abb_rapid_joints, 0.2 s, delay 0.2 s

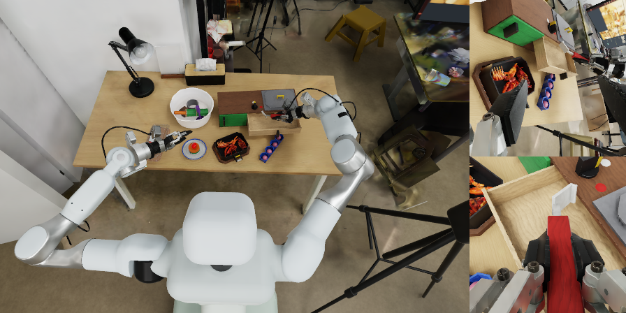R joints 50 56 -119 49 96 4 -59, 707 -222 153, 33 66 -68, 92 -39 7, 18. L joints 22 -5 9 -117 -154 25 -13, 514 171 264, 62 -71 -34, -7 -48 88, 60. Camera -146 -24 1243, 50 -1 -87, 2 -100 2
T_ROB_R: MoveAbsJ [49.9,56.2,-119.4,49.3,96.0,3.6,-58.9], vmax, fine, tool0;
T_ROB_R: g_MoveTo 18.0;
T_ROB_L: MoveAbsJ [22.3,-5.3,8.7,-116.5,-154.1,25.1,-12.6], vmax, fine, tool0;
T_ROB_L: g_MoveTo 60.1;

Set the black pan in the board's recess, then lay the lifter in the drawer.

T_ROB_R: MoveAbsJ [39.0,57.9,-115.5,40.5,100.5,6.8,-62.9], vmax, fine, tool0;
T_ROB_R: g_MoveTo 0.0;
T_ROB_L: g_MoveTo 60.0;
